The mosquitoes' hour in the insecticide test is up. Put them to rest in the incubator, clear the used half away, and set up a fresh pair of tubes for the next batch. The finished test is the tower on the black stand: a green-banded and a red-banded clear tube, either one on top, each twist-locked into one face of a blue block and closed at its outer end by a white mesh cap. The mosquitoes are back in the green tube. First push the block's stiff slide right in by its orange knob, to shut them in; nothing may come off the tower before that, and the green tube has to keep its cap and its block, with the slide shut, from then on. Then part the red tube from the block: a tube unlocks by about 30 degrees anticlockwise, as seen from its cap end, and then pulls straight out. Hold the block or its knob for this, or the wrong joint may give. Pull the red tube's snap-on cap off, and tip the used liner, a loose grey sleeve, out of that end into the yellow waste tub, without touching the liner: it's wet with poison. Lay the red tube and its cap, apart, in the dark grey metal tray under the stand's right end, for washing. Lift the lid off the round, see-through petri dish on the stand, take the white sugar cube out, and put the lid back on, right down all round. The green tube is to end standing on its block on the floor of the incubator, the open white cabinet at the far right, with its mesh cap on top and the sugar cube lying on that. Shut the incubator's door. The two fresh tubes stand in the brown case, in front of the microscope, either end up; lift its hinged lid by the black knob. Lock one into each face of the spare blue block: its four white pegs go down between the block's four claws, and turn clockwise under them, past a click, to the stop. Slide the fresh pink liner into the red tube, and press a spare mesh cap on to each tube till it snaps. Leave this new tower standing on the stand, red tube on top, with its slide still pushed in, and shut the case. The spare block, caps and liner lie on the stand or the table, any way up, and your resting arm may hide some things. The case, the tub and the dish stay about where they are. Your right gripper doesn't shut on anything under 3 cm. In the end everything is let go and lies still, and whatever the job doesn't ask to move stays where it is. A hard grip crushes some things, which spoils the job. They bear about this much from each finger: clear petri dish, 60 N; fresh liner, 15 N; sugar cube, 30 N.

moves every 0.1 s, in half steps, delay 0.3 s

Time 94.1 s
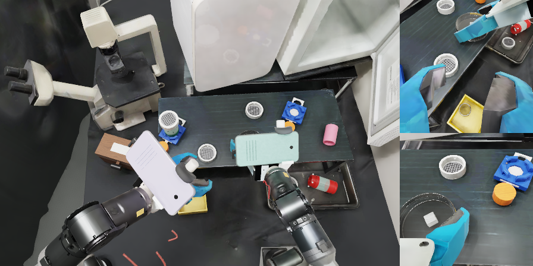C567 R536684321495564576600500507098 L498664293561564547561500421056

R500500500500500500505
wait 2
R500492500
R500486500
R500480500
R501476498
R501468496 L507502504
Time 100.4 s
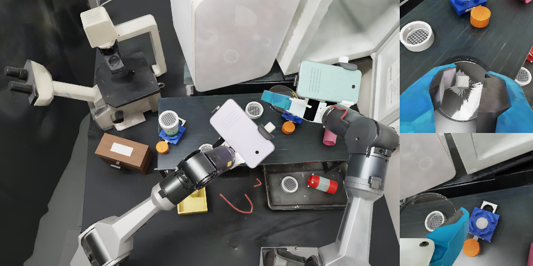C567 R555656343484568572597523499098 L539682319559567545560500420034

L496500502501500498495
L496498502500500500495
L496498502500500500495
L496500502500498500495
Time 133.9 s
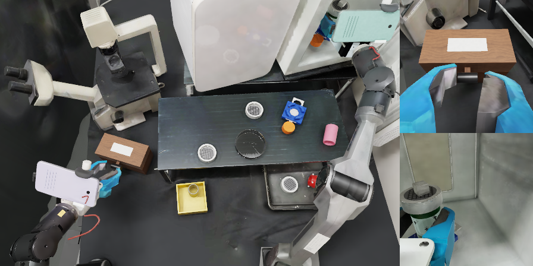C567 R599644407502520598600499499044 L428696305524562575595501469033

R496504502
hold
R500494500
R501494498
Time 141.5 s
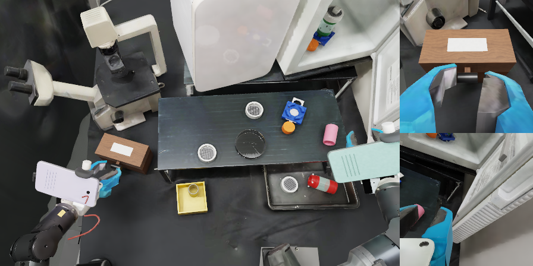C567 R604653311528545584583445502035 L428696305524562575595501469033

R574512463480500487500
R570514468483500489500
R576516474485500490500
R582518478485498490500
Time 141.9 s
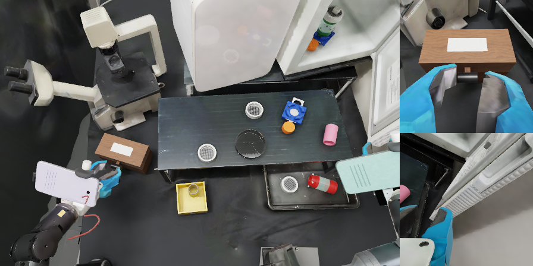C567 R613650303536547580576435504035 L428696305524562575595501469033

R576514481487498491500
R578514488487496491500
R584514494487496491500
R570512497488496492500
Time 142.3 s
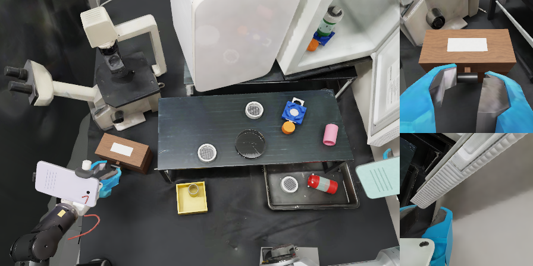C567 R626652300539550577572431507035 L428696305524562575595501469033

R557512512492498494500
R545510526493500496500
R535508526494500498500
R526508530
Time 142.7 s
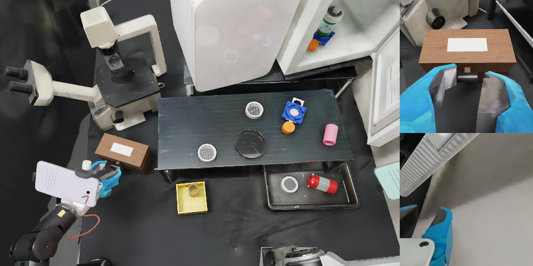C567 R636653300540552576569429512035 L428696305524562575595501469033

R520508528
R518510527
R516510523
R516510518
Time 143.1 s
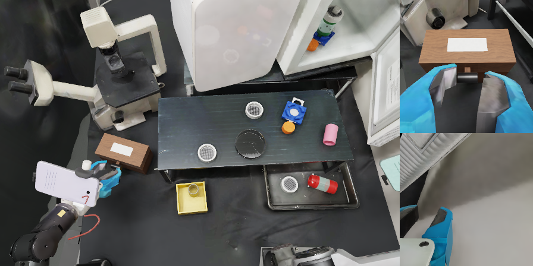C567 R640653306540552575568428513035 L428696305524562575595501469033

R515510513
R515508513
R515508513
R516508516
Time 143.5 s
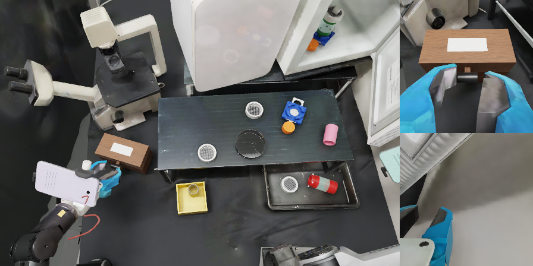C567 R640653309540552575569429513035 L428696305524562575595501469033

R515510513
R514510507
R513510502
R512510501
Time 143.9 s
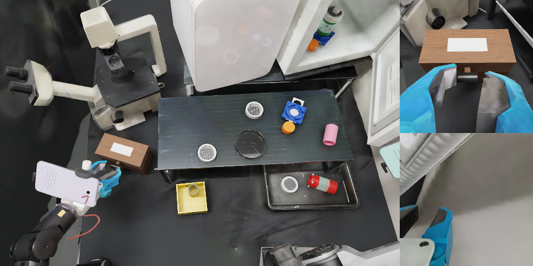C567 R641653312540553575569429513035 L428696305524562575595501469033

R512508501
R512508501
R510508500
R504506501
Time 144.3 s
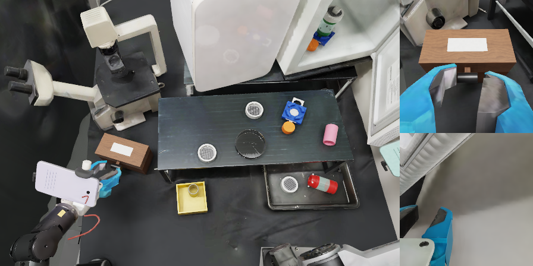C567 R641653312540553575569429513035 L428696305524562575595501469033

hold
hold
hold
hold
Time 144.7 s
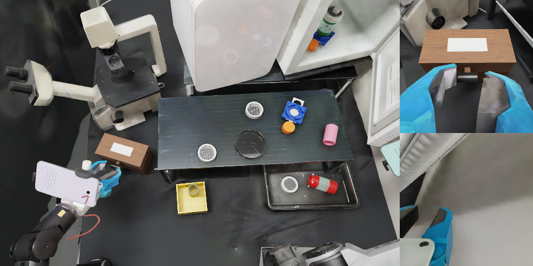C567 R642654312540554574569429514035 L428696305524562575595501469033

R494500505
R486500510
R477500516
R469500518
R457500514504500501500
R446500512506498502500
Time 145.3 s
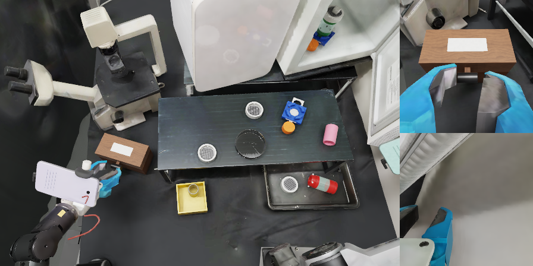C567 R641654314540554574569429514035 L428696305524562575595501469033

R437500511507496504500
R428500514508494506500
R423498518510492507500
R419498520512492508500
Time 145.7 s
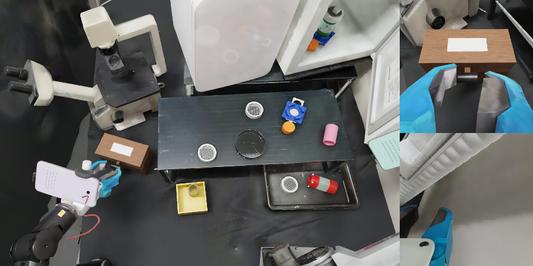C567 R635654316540553575569429514035 L428696305524562575595501469033

R414498526512492511500
R409498530514492512500
R409496535514492512500
R409496538515492513500
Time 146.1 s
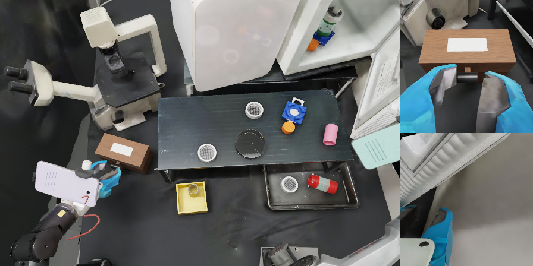C567 R624654319536551579570430513035 L428696305524562575595501469033

R413496540515492513500
R416496542514490512500
R418496546513490513500
R420496547513490513500
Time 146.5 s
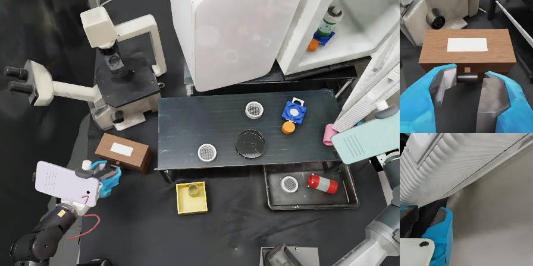C567 R610654326529547583573433512035 L428696305524562575595501469033

R423498549513492513500
R427498550513492513500
R436498548511492512500
R444502547509494511500
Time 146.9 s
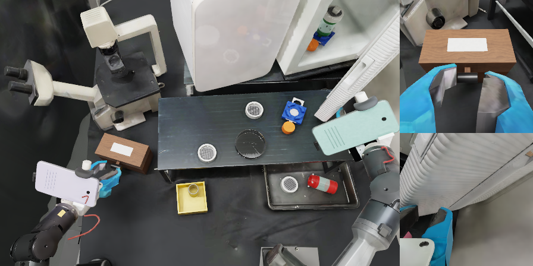C567 R598654335521543588576437512035 L428696305524562575595501469033

R453506548507494512500
R456510547505494513500
R462510545504494512500
R466504542505494511500
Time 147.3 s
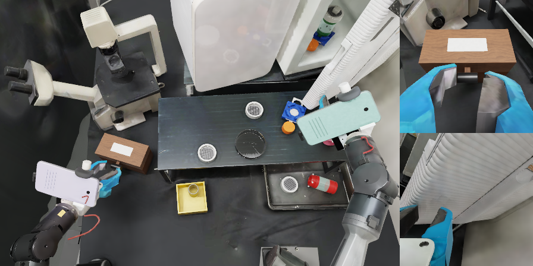C567 R587653344515538591579440512035 L428696305524562575595501469033

R472498541506496509500
R476494539508496510500
R479492539507496507500
R480492537507496507500
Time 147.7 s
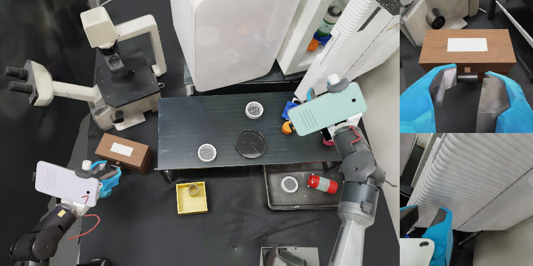C567 R581655351509537592582444514035 L428696305524562575595501469033

R480492533505496506500
R484492528505496506500
R488492525504496505500
R489492524505496503500
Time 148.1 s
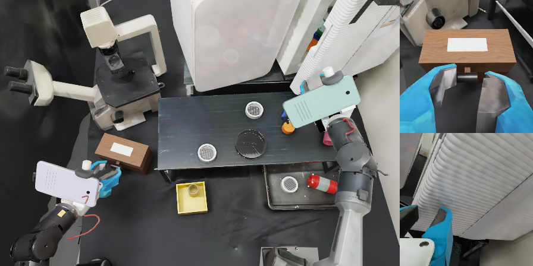C567 R578655357506535593583447515035 L428696305524562575595501469033

R489492524504498505500
R489494524504498505500
R492494516
R493494514
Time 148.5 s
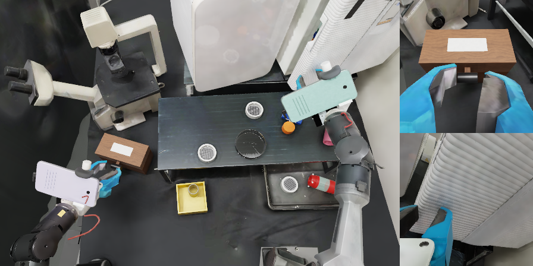C567 R576654361503534594584448516035 L428696305524562575595501469033

R493494514503498502500
R492494516
R492494516505496503500
R490494518504496505500
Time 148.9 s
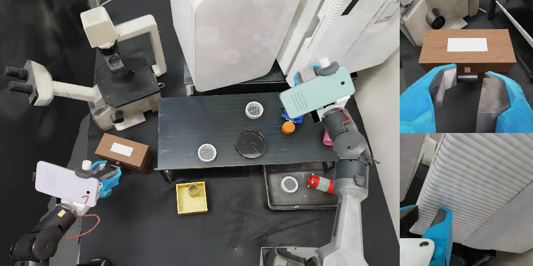C567 R575654363502533594585449516035 L428696305524562575595501469033

R493494514
R493494510
R494494508
R494494508
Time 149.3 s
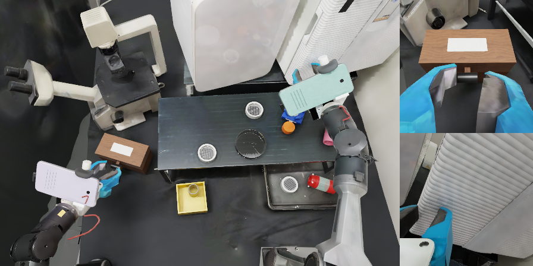C567 R575654365501532595585450516035 L428696305524562575595501469033

R493494510
R493494510
R493494510
R493494510
R493494510
R494494508
R493494510
R493494510
R493494510
R493494510
R494492501 L501508503
R496490492 L501516506
R494484477 L503524509498500499507
R493482464 L505524511501500498507
R491482456 L505520511
R492490466 L504514508
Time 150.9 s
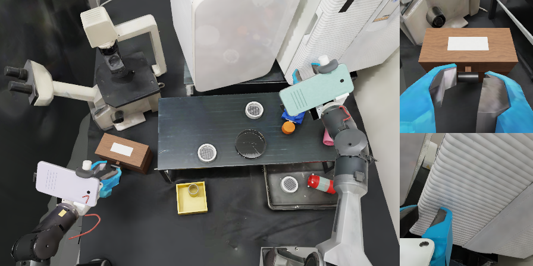C567 R574653364501532595585450516035 L427698306523562575595500470038

R493498471 L504514508500502500514
R495504475 L506518509499502502514
R495504475 L506520509499502502507
R494502477 L504520508
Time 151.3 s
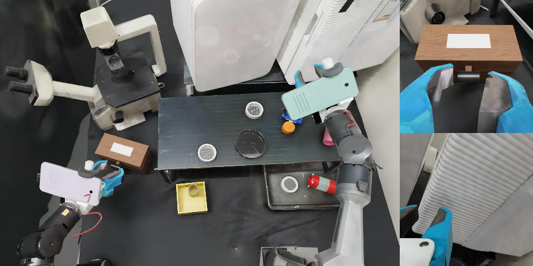C567 R574650360500530595585450516035 L428700307524561575595500470050

R493502481 L503518507
R496504485 L503518507
R495506487 L505516506
R495506487 L507510504500502500494
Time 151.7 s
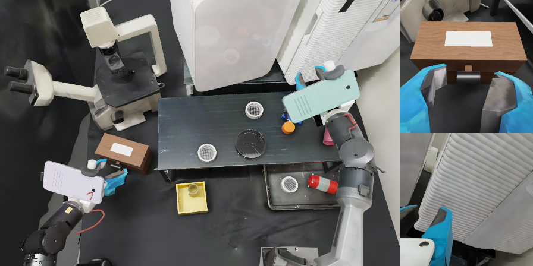C567 R574650359500530595585450516035 L428703308524562575595500470053

R493506488 L505506503500502500494
R495506489 L506502502500502500488
R497504491 L504502501500502500488
R497502493 L504502501500502500488
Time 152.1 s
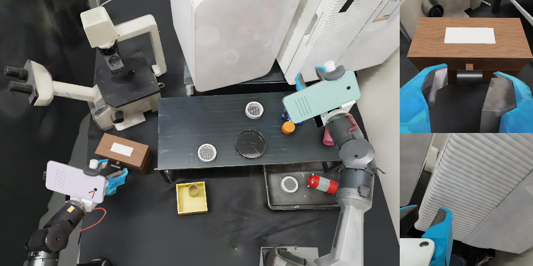C567 R574650358500531595586451516035 L428705309523562575595500470048

L504502501500502500488
L502502501500502500488
L502502501500502500488
L499500502501500503488
